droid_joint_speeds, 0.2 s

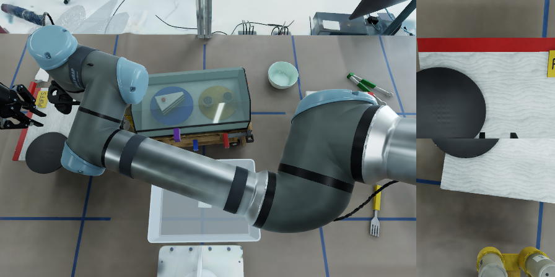R joints 26 -2 43 -86 107 -24, 473 233 192, 0 -1 -100, 100 8 0, 54. L joints -63 -94 -104 -110 -138 -133, 488 482 184, -1 -21 -98, 100 -4 0, 31. Camera 177 -26 811, 35 -1 -94, -2 -100 0

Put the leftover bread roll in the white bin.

[0.00, -0.01, 0.02, -0.01, 0.00, 0.00, 0.38, 0.00, 0.00, 0.00, 0.00, 0.00, 0.00, 0.66]
